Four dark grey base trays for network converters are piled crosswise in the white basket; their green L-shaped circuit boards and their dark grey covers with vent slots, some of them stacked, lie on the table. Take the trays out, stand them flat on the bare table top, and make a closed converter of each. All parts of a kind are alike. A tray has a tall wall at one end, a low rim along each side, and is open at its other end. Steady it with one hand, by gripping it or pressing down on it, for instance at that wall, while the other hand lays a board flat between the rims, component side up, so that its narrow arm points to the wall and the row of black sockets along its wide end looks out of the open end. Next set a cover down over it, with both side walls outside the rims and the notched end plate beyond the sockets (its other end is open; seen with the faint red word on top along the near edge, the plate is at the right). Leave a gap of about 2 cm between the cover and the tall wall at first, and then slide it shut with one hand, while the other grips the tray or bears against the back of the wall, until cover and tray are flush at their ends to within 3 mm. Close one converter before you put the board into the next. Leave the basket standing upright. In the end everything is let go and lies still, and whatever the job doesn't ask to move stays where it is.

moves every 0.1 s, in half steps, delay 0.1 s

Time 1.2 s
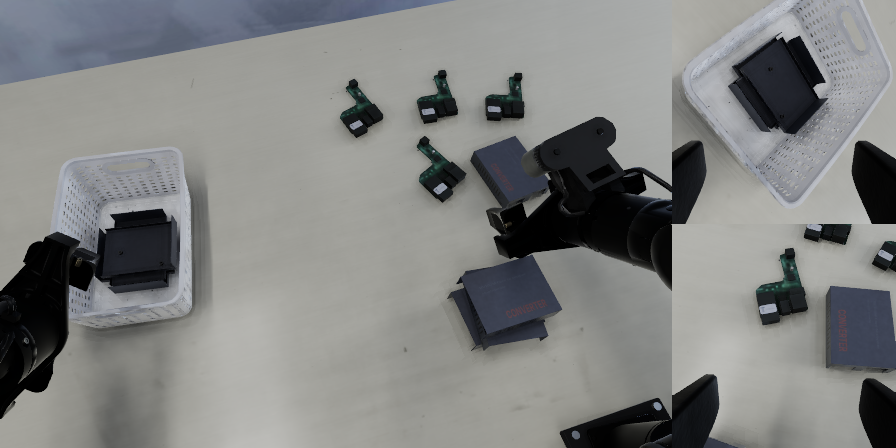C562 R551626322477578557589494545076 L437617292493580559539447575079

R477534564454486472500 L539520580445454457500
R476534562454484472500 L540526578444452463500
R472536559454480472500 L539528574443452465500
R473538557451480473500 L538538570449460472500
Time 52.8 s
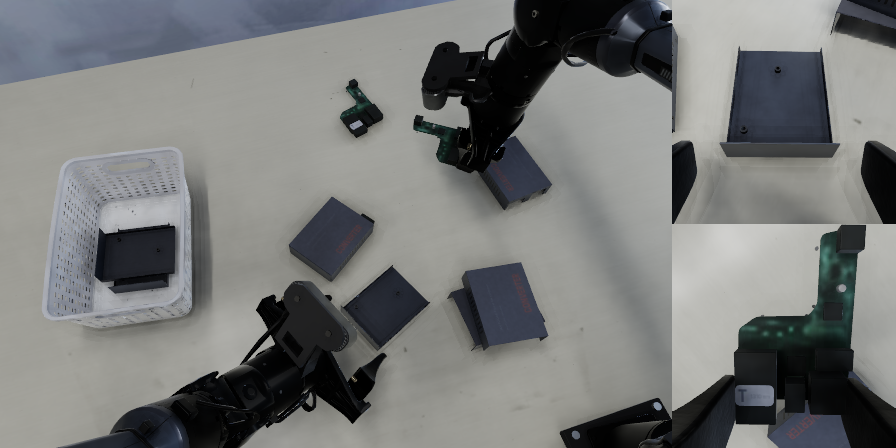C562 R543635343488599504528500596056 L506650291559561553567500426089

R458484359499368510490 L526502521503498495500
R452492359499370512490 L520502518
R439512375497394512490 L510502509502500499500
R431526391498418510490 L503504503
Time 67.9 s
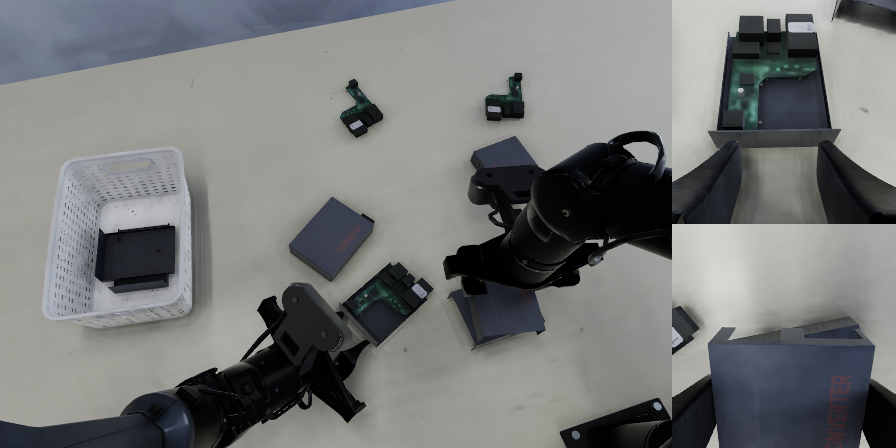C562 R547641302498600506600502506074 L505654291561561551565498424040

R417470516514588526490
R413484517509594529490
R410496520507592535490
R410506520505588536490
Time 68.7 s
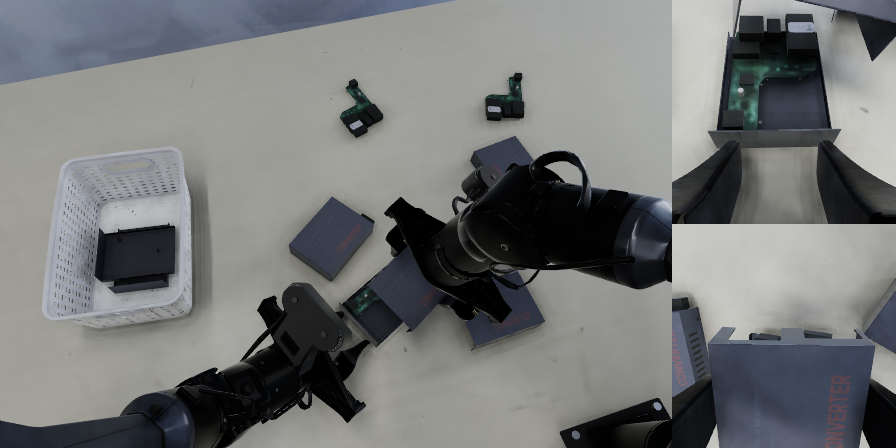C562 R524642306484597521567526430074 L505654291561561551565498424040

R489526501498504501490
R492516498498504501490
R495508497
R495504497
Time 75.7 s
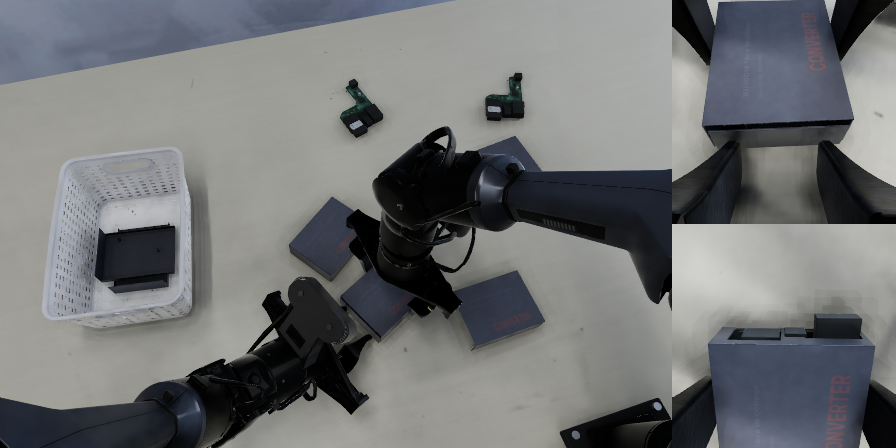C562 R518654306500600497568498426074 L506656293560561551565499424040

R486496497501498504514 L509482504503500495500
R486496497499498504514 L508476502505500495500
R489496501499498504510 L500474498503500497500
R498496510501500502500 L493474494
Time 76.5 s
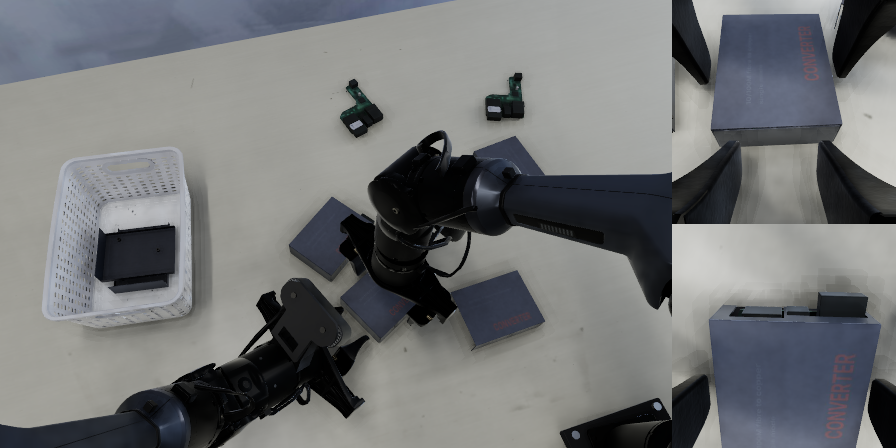C562 R516654304498600496569499428086 L505652291561560551565499424040

R504498509504502501500 L497498497498500501500
R505510503500502498500 L497506497
R503510503 L499506498
R503508505
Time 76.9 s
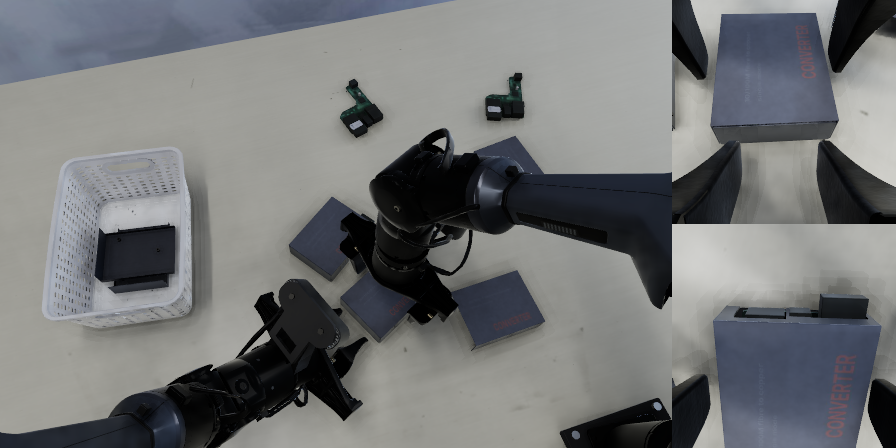C562 R516654304498600496569498428086 L504652291562560551564499423040

R503504505
R502502507
R502502507
R502502507
R502502507
R502502507
R502502507
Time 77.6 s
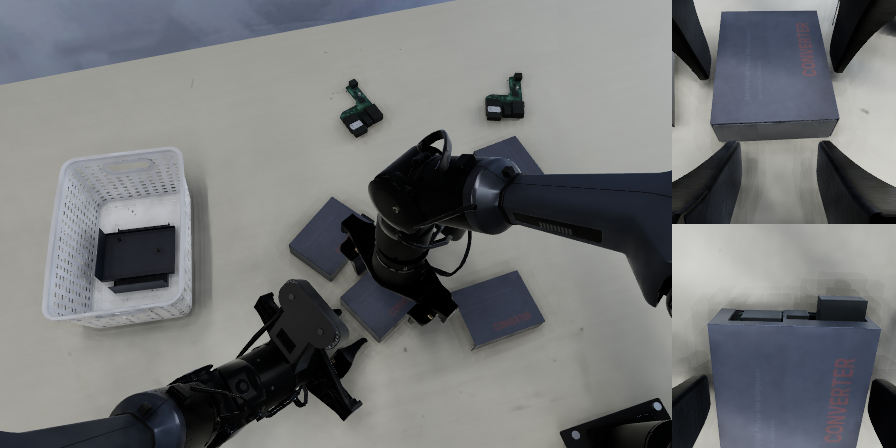C562 R516654304499600496569498428086 L504652291561561551564498424040

R501502504
R501500504
R501500504
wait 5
R500476506504498501500 L496488499
R497452512507496504500 L493476496502498500500
R500422525507496504500 L488456491
R501398537505494503500 L487438488
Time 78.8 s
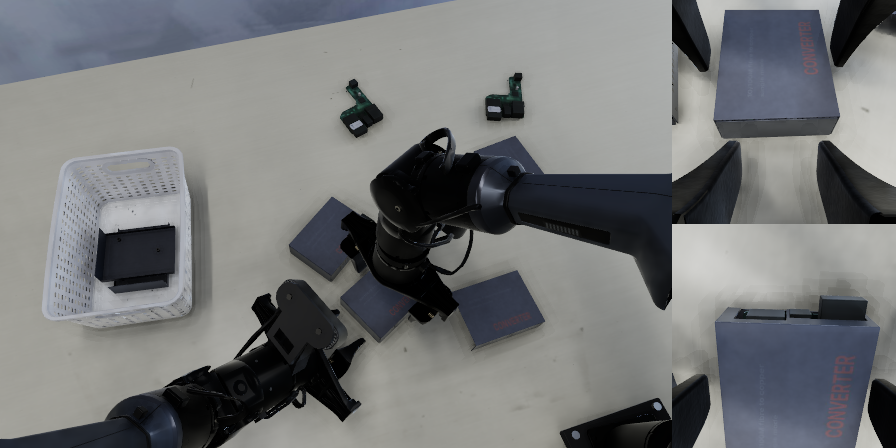C562 R516652305497600497569500428086 L503651290560561551565498424040

R502406571505476503500 L491412494505500497538
R504424598508456502500 L495392503505500497538
R502446629516430502489 L478388513512494503524
R500464645522412502489 L461386523519490507505
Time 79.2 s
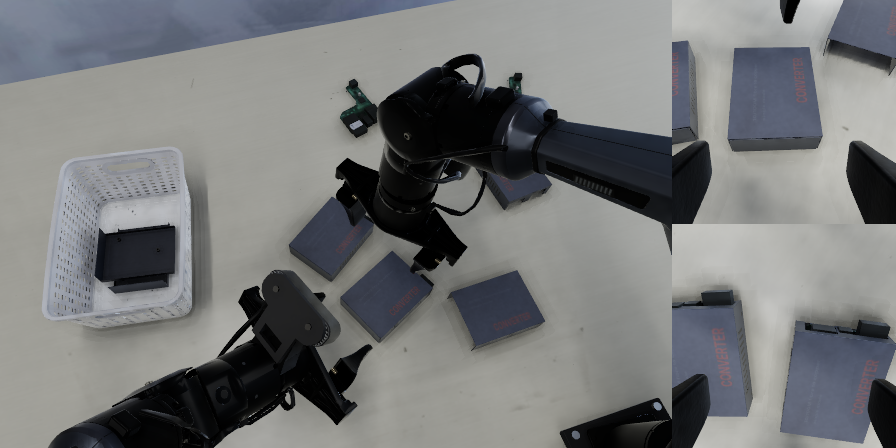C562 R514638318494600501578506438084 L502638289561560552566499425075

R496476658529400499494 L429402535526482521500
R492482665533398498500 L406416544529478532500
R493488663535398493500 L389434548524476552500
R496494658534398488500 L380446548520478565500
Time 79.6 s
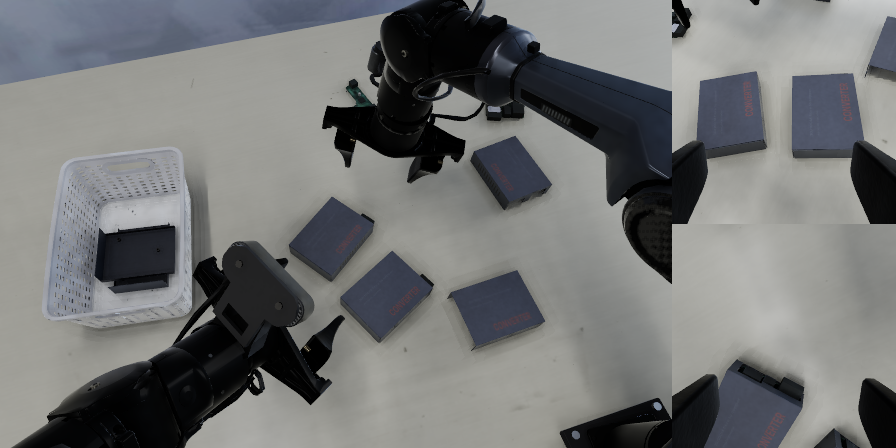C562 R512636343488599512598513486076 L491624294548560564571515432077

R496504652533404484500 L374464546505484578500
R497512648532408481500 L371480543490488580500
R499528615523432483500 L372484539476498578500
R503540585514452485500 L375488538464504577500
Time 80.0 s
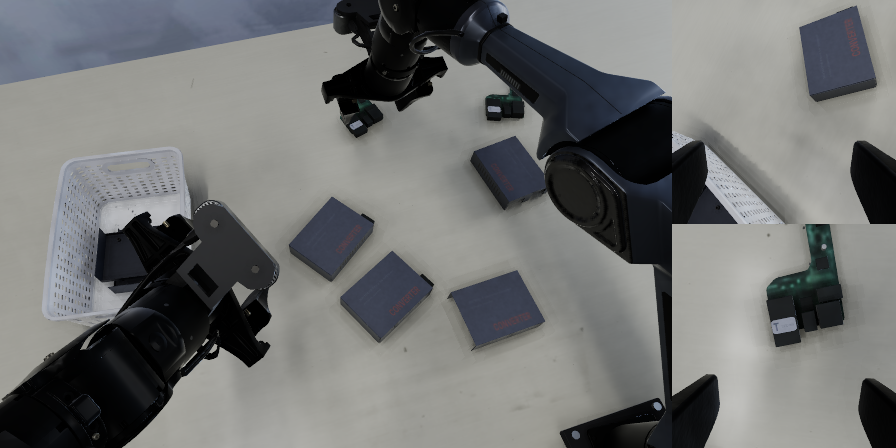C562 R511639368485597522592505538076 L470619302515572568564545438077

R503534544505476489500 L375490536453514570500
R503522519501488494500 L378490533443520562500
R493508502 L378494533436532548500
R485500496500496502500 L382498532431540534500
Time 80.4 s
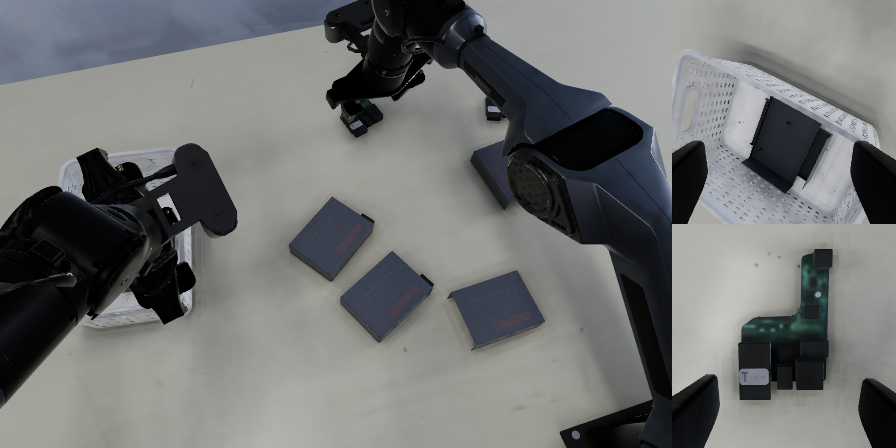C562 R511647375487597522586500551076 L450618308489588546540546421077

R486496498 L385510530439544519500
R486492498 L389516531448542509500
R488488499 L403540531464528503500
R488486499 L417556532475516500500
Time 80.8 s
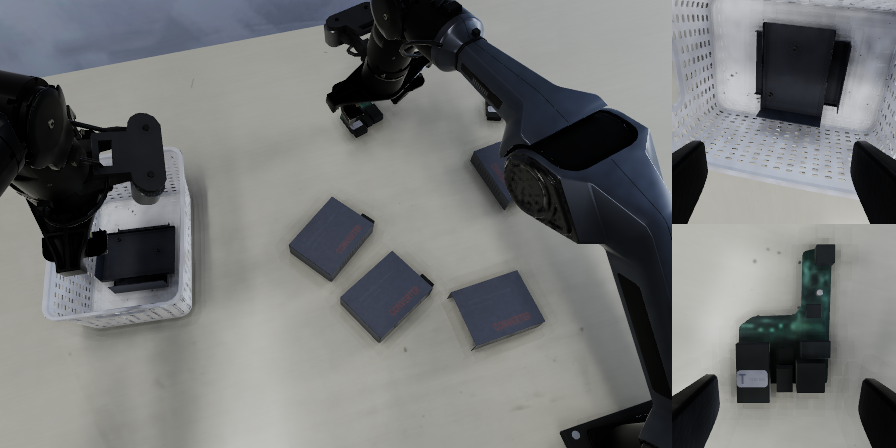C562 R511649375488597521586500551076 L431620314486597518517520404077

R488486499 L447584521478504498500
R488486499 L468600512476498498500
R488486499 L490594508480498499500
R490490498 L500580508484500500500
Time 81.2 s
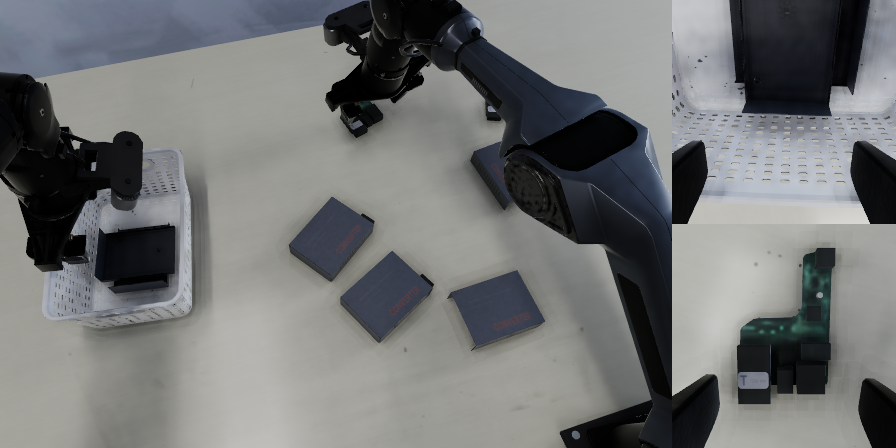C562 R511648375487597522586500551076 L422635316488599502515504401077

R493494496 L499544510494500500500
R495494497 L496520509499502504500
R497494497 L490504506501502504500
R497494497 L486504498499502504500
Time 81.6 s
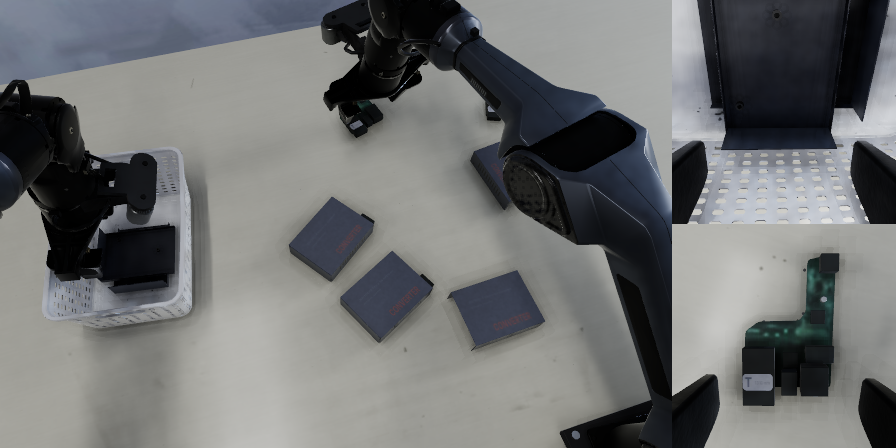C562 R510648375487597522586500552076 L422644316488599496515498401077

R497496497 L488502497
R497496497 L492500498
R497494497 L492498498
R497496497 L494498500
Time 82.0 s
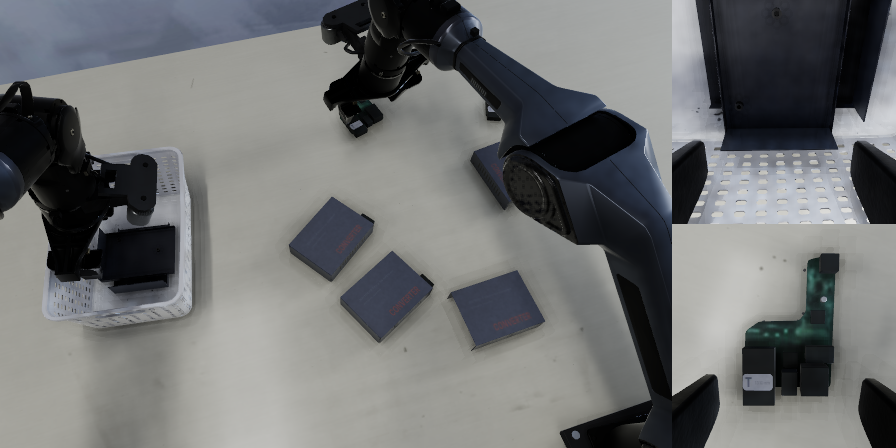C562 R510648375487597522586500552076 L422645316488599496515497401077

R497496497 L492498500
R497494497 L494498500
R497496497 L494498500
R497496497 L494498500
R497494497 L494498500
R497496497 L492498500
R497496497 L494498500
R497496497 L496498501
R497494497
R497494497
R497496497
R497496497
R497496497
R498498500 L498504500502498500500
R500500502 L500510500504496501500
L504522501
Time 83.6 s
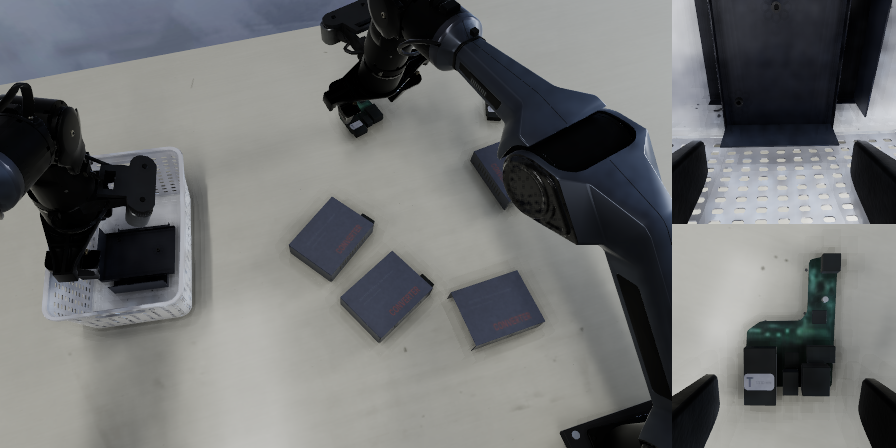C562 R510648375487597522585500552076 L421645316487599496514498401077

L508530502504500501500
L508530502
L508530502
L506522501
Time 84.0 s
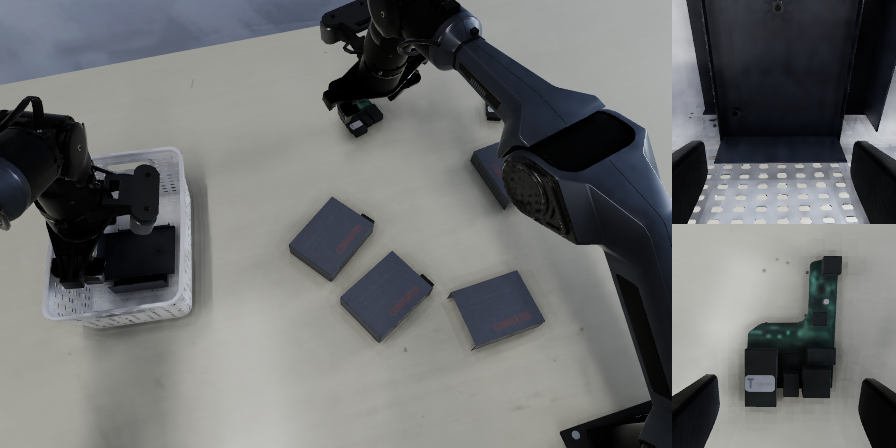C562 R510648375486597522585500552076 L421649316486599497514499401077

L506514501
L506508500502498500480
L506504500502498500480
L506502500500498500489
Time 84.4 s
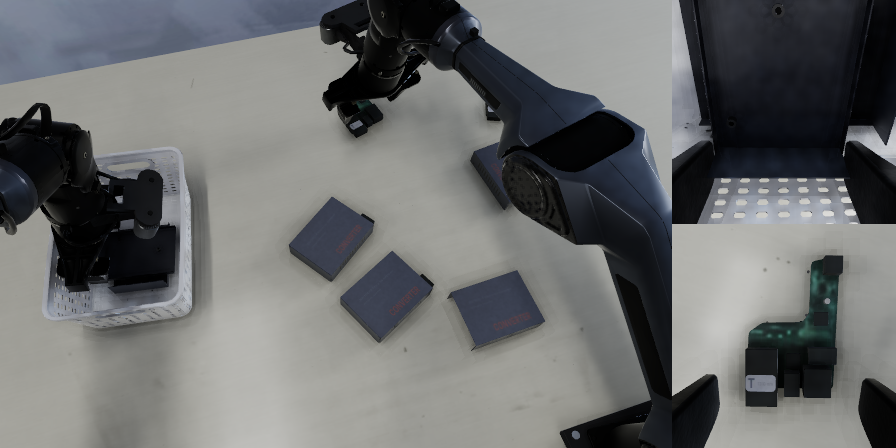C562 R510648375486597522585500552076 L421652316486599498514500401069

L506502500500498498490
L508478502502500499490
L511454505505500497490
L509422504507498498490
L505396505507498498490
L506380501511500497490
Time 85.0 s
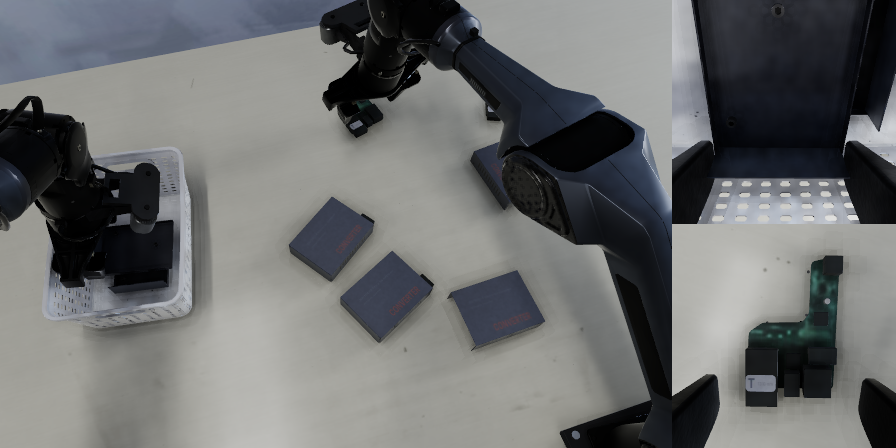C562 R510648375486597522585500552076 L421646316486599499514501401069

L506378500515502498490
L506380493519502499490
L505386489523502500490
L526390478525502498490
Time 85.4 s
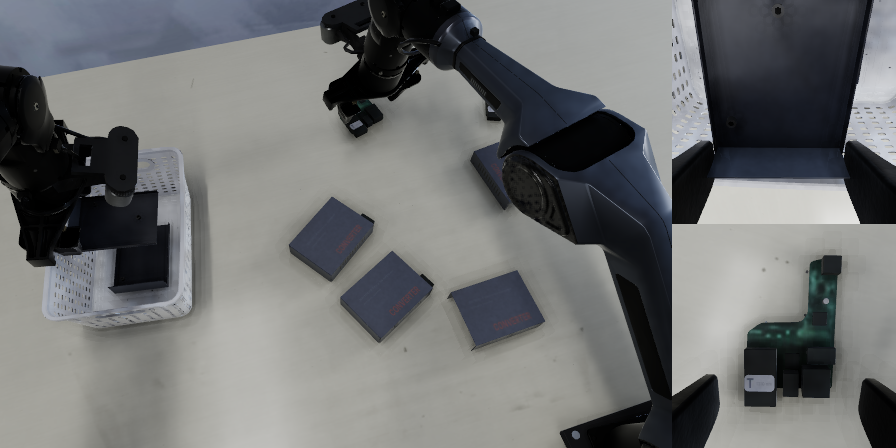C562 R510648375486597522585500552076 L421629317486599507513509401069

L547394469526500496490
L583426441517494490490
L614456420510488486490
L631494402499478479490
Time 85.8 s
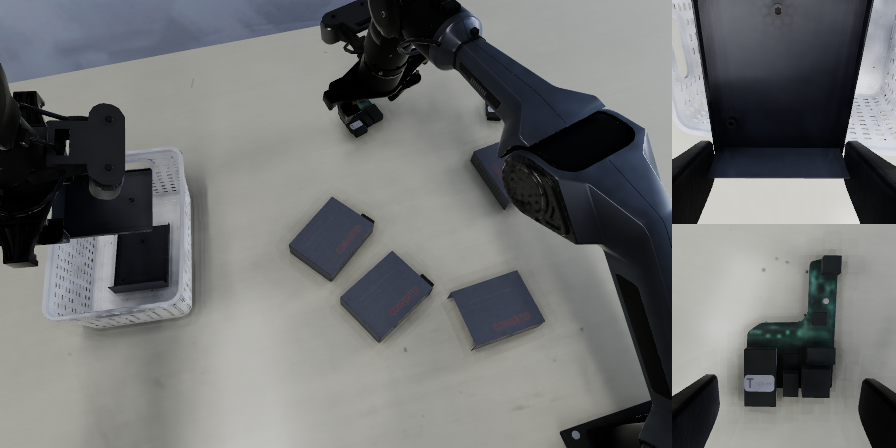C562 R510648375486597522585500552076 L428614312486597520513522403069

L636516397493470478490
L634534396489464479490
L632542396484462481490
R498494500504500501500 L627560399478462488490
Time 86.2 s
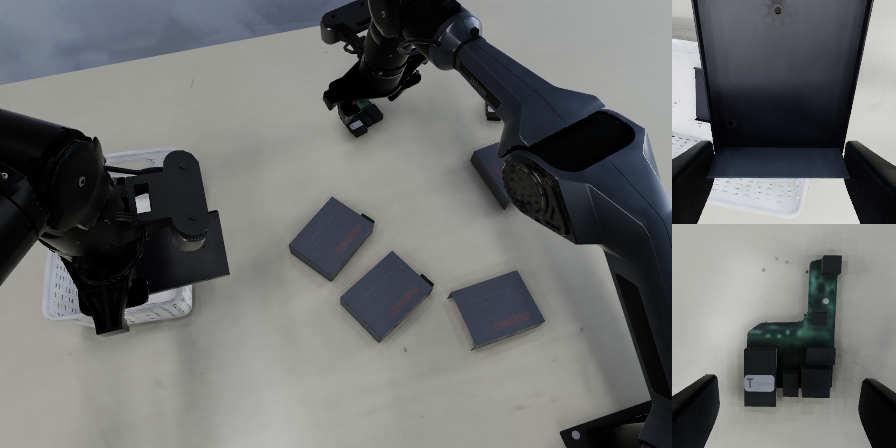C562 R510648375486597522585500552076 L450618296493599515528516405069

R497488497505498503500 L623574400472460495490
R496500499505498503500 L609592413473466501490
R493512502507498504500 L598606424473474508490
R495532503504498501500 L564614451481484510490
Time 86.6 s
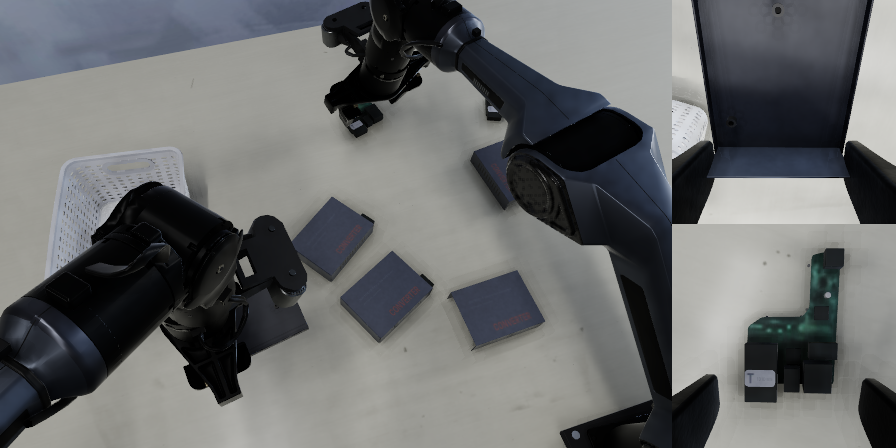C562 R510649374486597522585500553076 L468630280491600500545504411069

R498546500 L540618473489492510490
R496536499 L519602489495496505490
R496526499 L510584494
R494516500500500500500 L506554500
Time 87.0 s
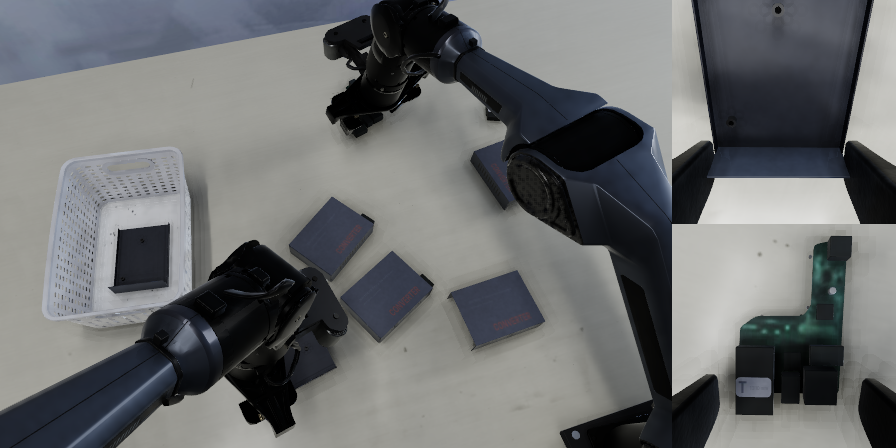C562 R511654374486596522585500553076 L474648275486599492548499412069

R494508500500502502500 L504534499
R494506500 L504518499
R494502499 L504508499
R494500500 L500506498500498500518
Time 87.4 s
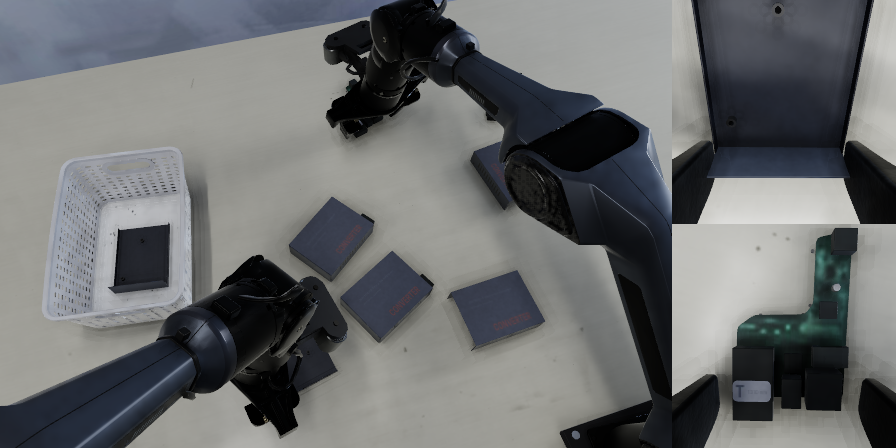C562 R511656374486597522585501553076 L475654275487599492549500413069

R496500501 L496506499500498500518
R496500501 L496504499500498500511
R496500501 L499504498
R496500501
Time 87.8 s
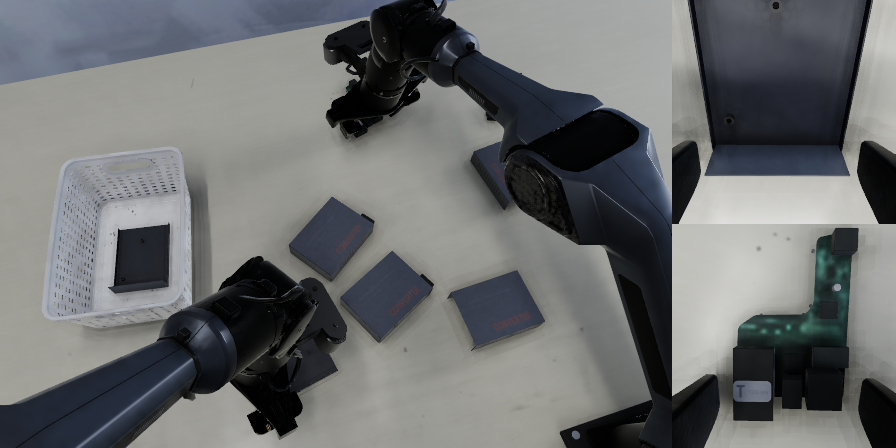C562 R511656374486597522585501553076 L474654275486599492549500413085

R496500501
R496500501
R496500501
R496500501
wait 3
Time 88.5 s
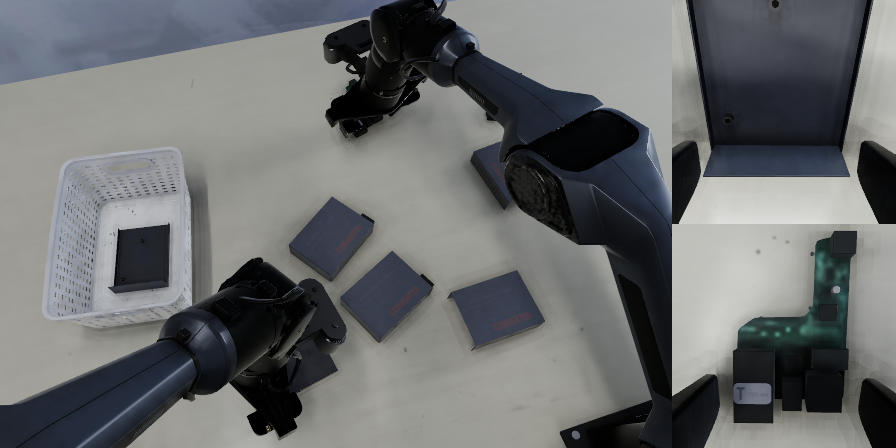C562 R510655374485596522585501552076 L474655275486599492549500413085

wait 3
L503476503502500499500
L506454508
R500500500500500500470 L511428505505500497500
R500500500500500500470 L512410501503498495500
R500500500500500500483 L504420493506498500500
R500500500500500500491 L495438488508498502500
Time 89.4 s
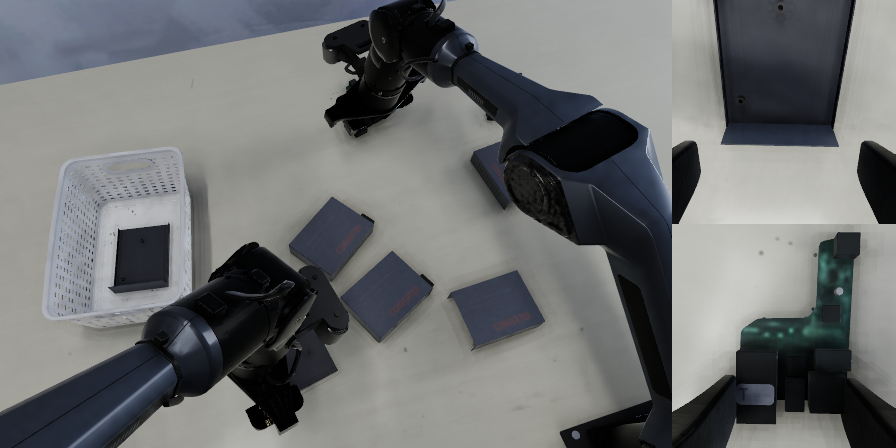C562 R510655374485596522585501552056 L475646276488599494550501413085

R512476501503498497491 L491460496533492498500
R522452504505498495491 L491472504557486494500
R546436491505492495490 L492486508574486478500
R565424480505486497490 L498492514582492461500
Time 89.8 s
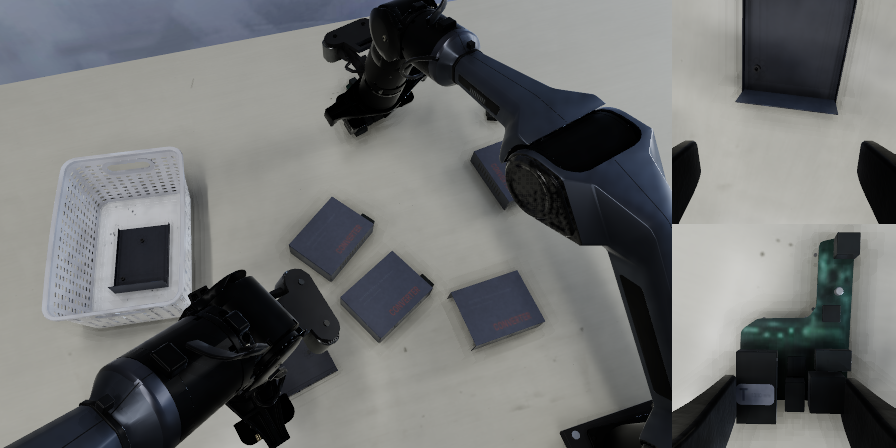C562 R511653374485596523585501553056 L472640274487598512554517418085

R594430448504468491490 L500496515571502448500
R609440423507452489490 L503498513561512441500
R598448391507438489490 L510500511544524441500
R584450373509432490490 L511500505531528444500
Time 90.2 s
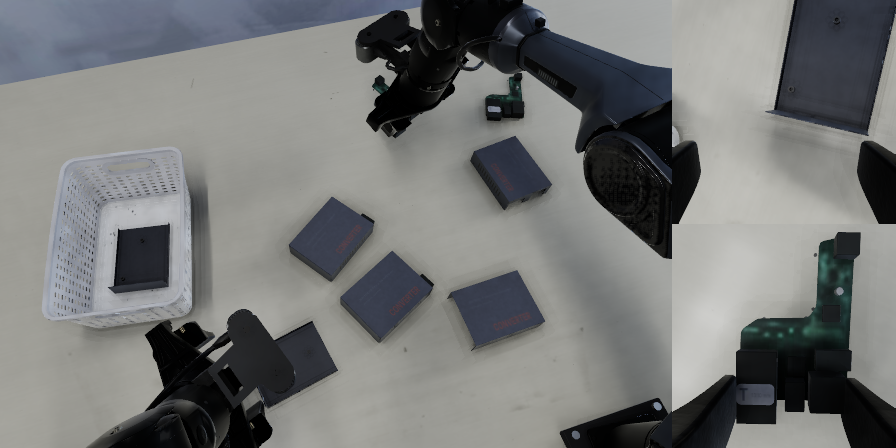C562 R525643363486597520574497568056 L470643276510588547560532427085

R555452357508426492490 L513508499515534448500
R535456348508424494490 L511514497506536452500
R514462341505424495490 L515518489496538445500
R500470333503422497490 L519520484489538439500
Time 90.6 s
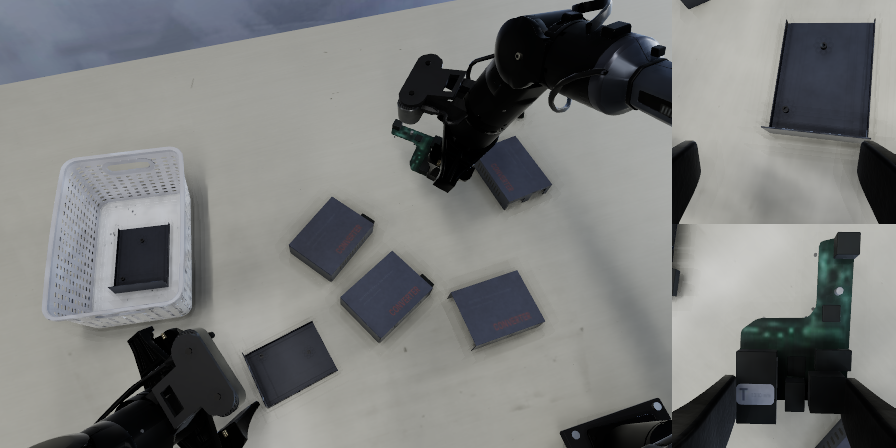C562 R535636339482597516541493591056 L470646276541576550557521421085

R475478334500422500490 L523508500494528443500
R458484336498420501490 L525498515503518449500
R435492345493422502490 L529498522508510469500
R418498353491422502490 L531500524510506484500
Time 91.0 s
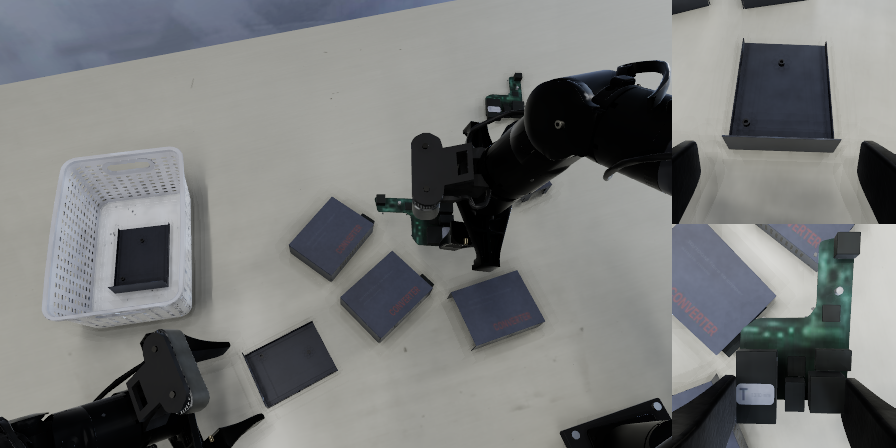C562 R531632313476597508499492600056 L473650275568562538550499413085

R396510376489428501490 L525502525508502494500
R379520392487434501490 L523504524507500498500
R370532421487454501490 L517502521
R367542441488470499490 L514500518
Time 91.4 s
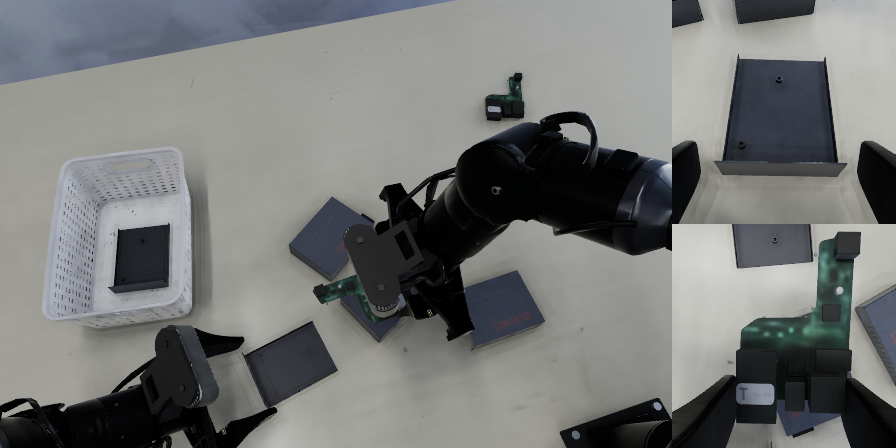C562 R514634294474596493461496592056 L477652277571559538549498413085

R407558461490484498490 L508498508502500499500
R444570475493494496490 L504500499
R478558488
R491538496 L504498501
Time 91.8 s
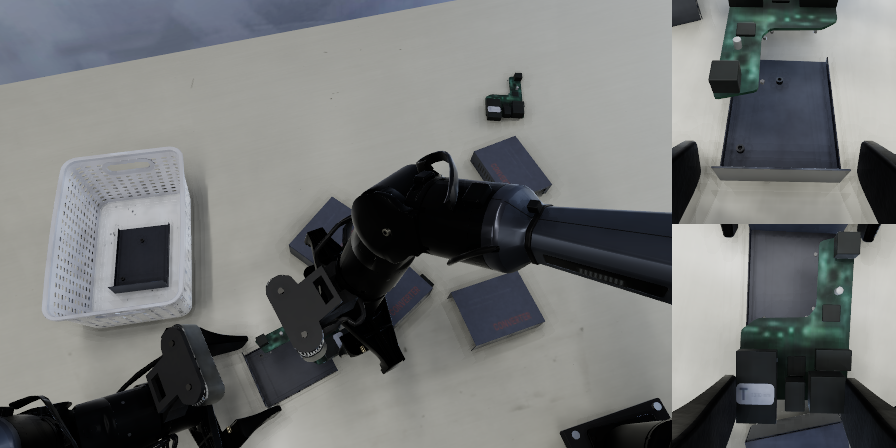C562 R499644287478596486451502587056 L477653277571559539549498413085

R499520496 L504496501
R501512494498500500490 L503496503
R503508495 L503496503
R505506495 L503496503
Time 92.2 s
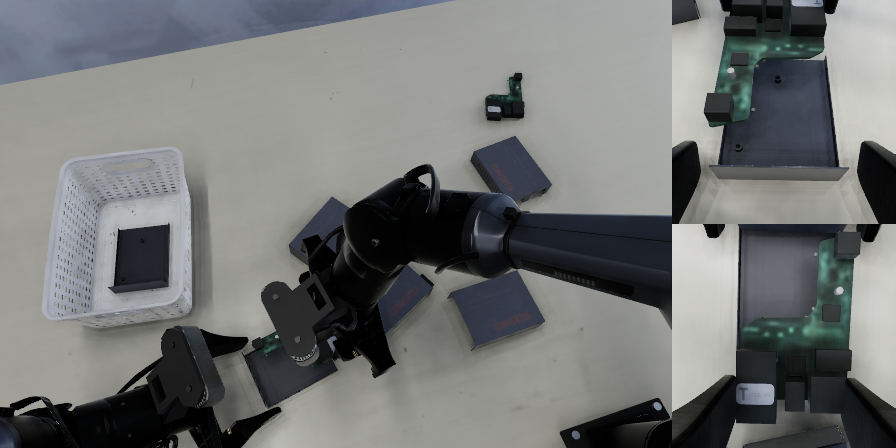C562 R498647287477596486452502588056 L477653277571559539549498413085

R505504495 L503496503
R505504495 L503496503
R505504495 L503496503
R505504495 L503496503
R505504495 L501496502
R505504495
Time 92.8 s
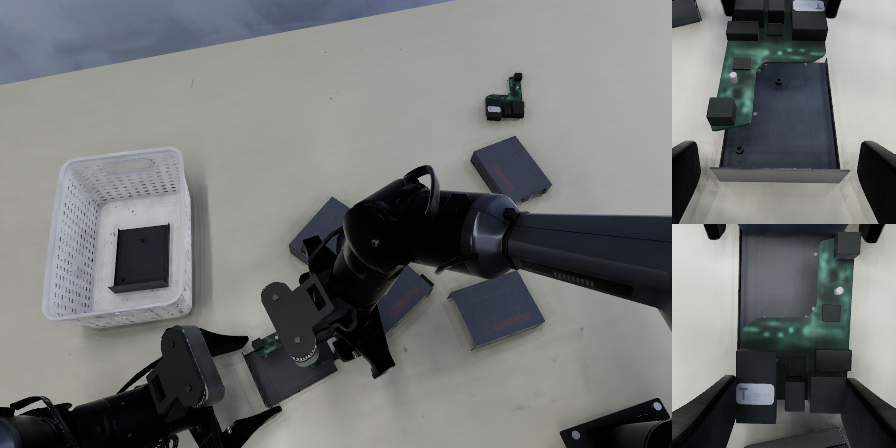C562 R498647286477596486452502588056 L478653277571559539549499413085

R503504497
hold
hold
hold
R502504499 L502498500500502500473
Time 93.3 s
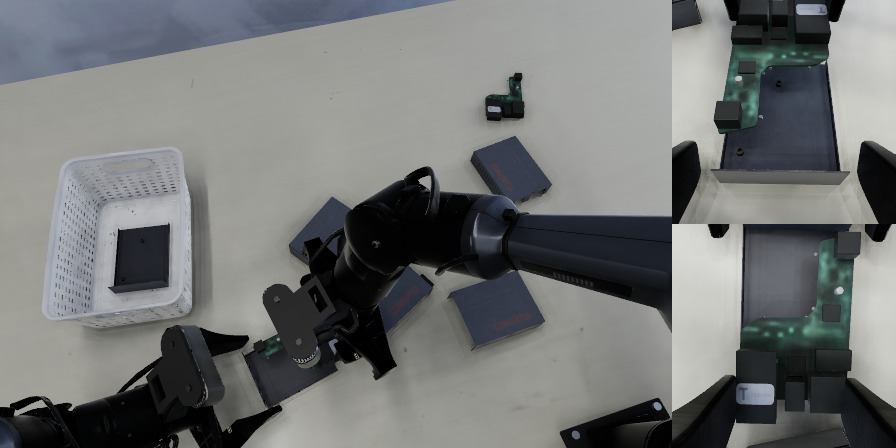C562 R499647286477596485452502588056 L478652277571558539549499413085

R500506500502496500490 L502498500500502500473
R500516500 L500498500500502500486
R496522499 L500500500500502502491
R494526499 L500500500500500502491
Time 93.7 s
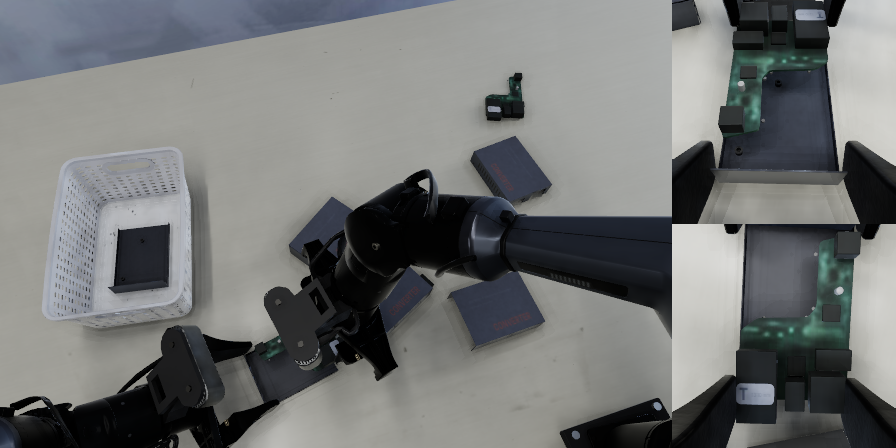C562 R499649286478596485451502587056 L478652277571558539549499413069

R492526498 L500500502500500500491
R490524498
R493520496
R495516497
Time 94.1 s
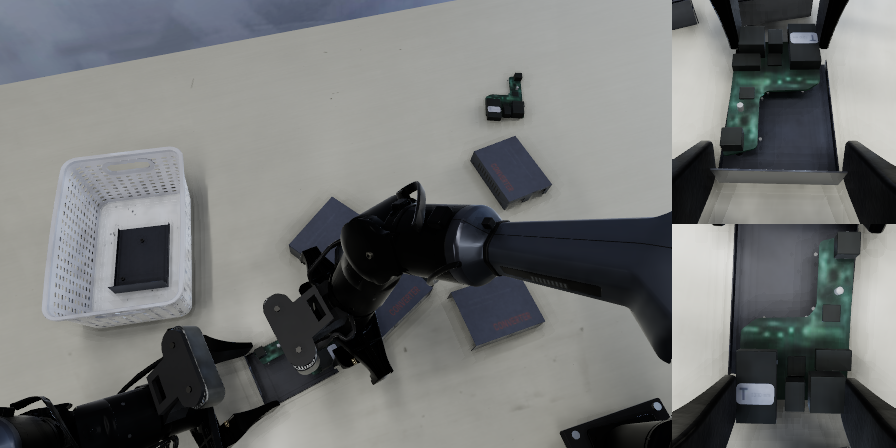C562 R498653286478596485451502587056 L478652277572558538548499412069

R494512499
R496508499
R498504501
R498504500500502500490
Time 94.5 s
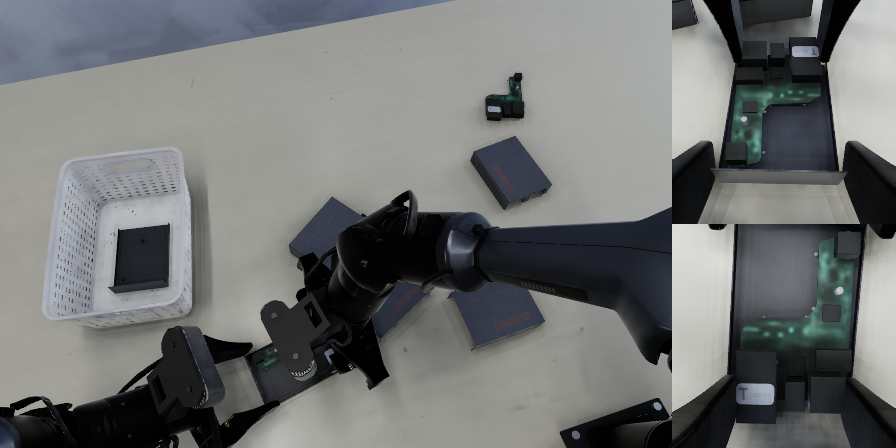C562 R497655285477596485451502587056 L478652277572558538548499412069

R500502498
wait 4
R505492503
R511482507
R509476504
R509474504
R504486501500502500490
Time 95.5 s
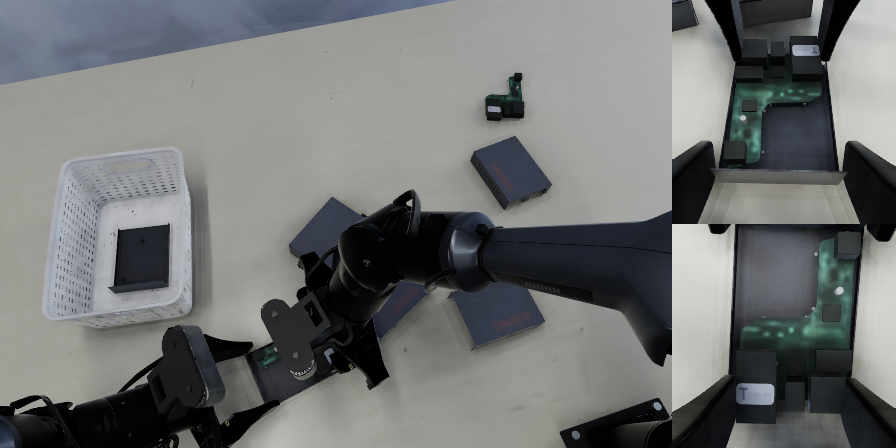C562 R497654285477596485452502587056 L478652277572558538548499412069

R499502498
R499508498
R497512497
R496510499
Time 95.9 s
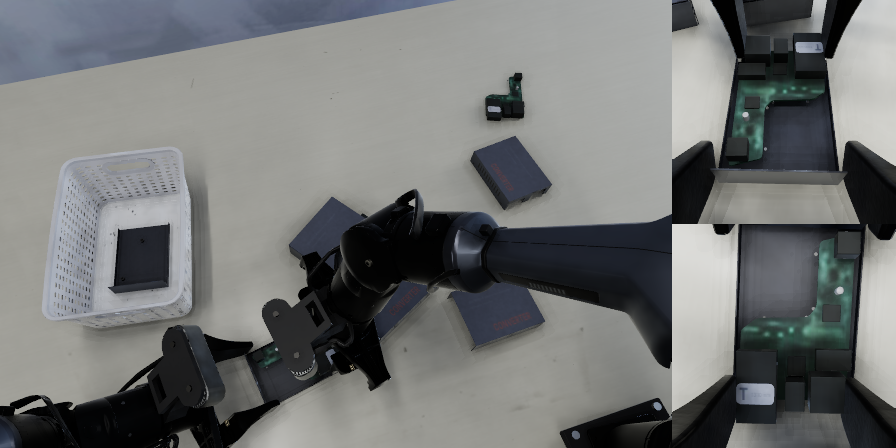C562 R498654284477596485452502588056 L478652277572558538548499412069

R496506501
R496502499
R499500498498502500490
hold
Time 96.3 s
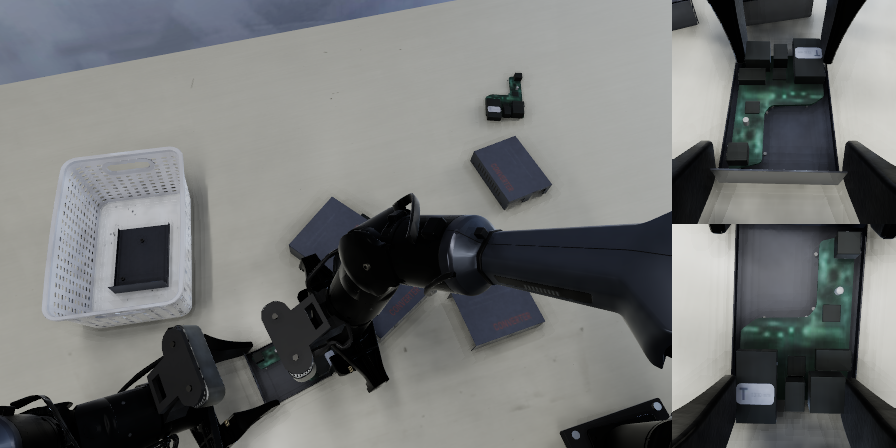C562 R497655284477596486453502588056 L478652277572558538548499412069

hold
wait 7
R498500501500500500515
R498498501500500500515
R495484503503498503510 L500500500500500500516
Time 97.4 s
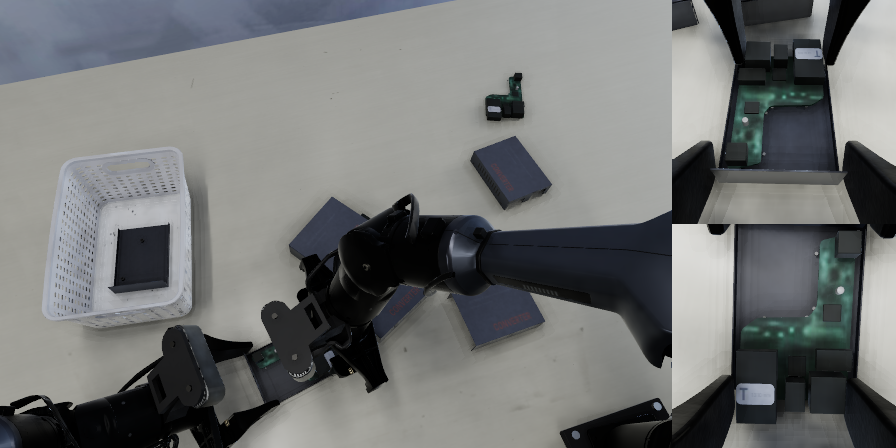C562 R497655284477596485453502588064 L478652277572558538548499412069

R490466506505494505500 L500498500500500500516
R503442511505496505523 L496502499498500501510
R518422517505498505523 L490508498497498505500
R568420524504502501512 L481510493499500506500
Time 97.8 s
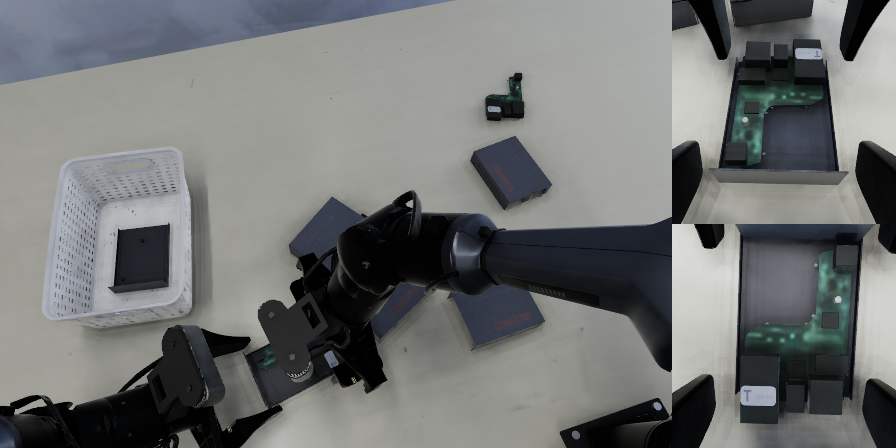C562 R497651284476596485453502588086 L478652277572559538548498412083

R610424528503504497500 L471510491498502508500
R649444532502510492500 L467510485498504508500
R668464531502512490500 L468512479498506508500
R673480532504514491500 L476510481499504506500
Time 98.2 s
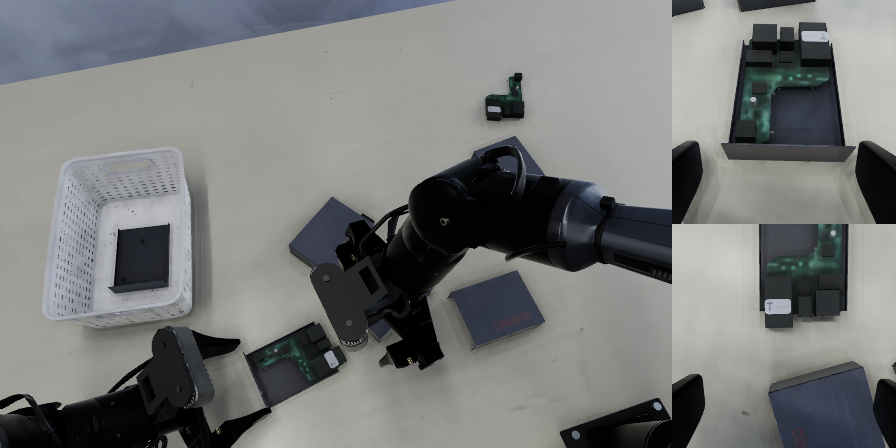C562 R513640289475596487458502591092 L474653276570560537548499412083

R673490532504516491500 L485506486
R667506535506518491500 L490504489499502504460
R660518537508518492500 L494502492500500502460
R622540523506514493500 L498502500500498502471
